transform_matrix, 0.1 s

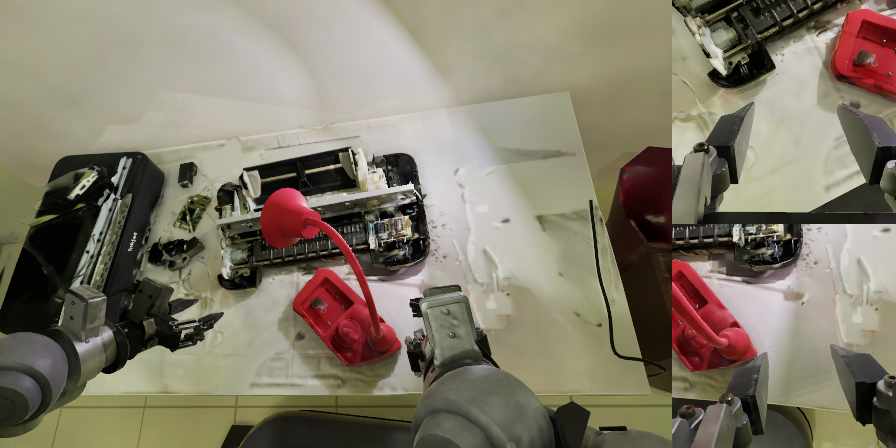R 268 -200 218, 42 14 -90, 28 -96 -1, 44. L 282 184 180, 49 -21 -85, -35 -94 3, 57. Camera 146 -221 857, 39 26 -89, 11 -97 -23
right matrix: 0.861 0.283 0.423 0.268 0.247 -0.959 0.139 -0.200 0.445 -0.015 -0.895 0.218; gripper: 0.044
left matrix: 0.801 -0.349 0.487 0.282 -0.282 -0.937 -0.206 0.184 0.528 0.028 -0.849 0.180; gripper: 0.057

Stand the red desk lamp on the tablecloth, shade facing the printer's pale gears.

right matrix: 0.856 0.299 0.422 0.268 0.268 -0.954 0.132 -0.227 0.442 0.000 -0.897 0.218; gripper: 0.045
left matrix: 0.798 -0.370 0.475 0.280 -0.297 -0.928 -0.224 0.158 0.524 0.038 -0.851 0.182; gripper: 0.056
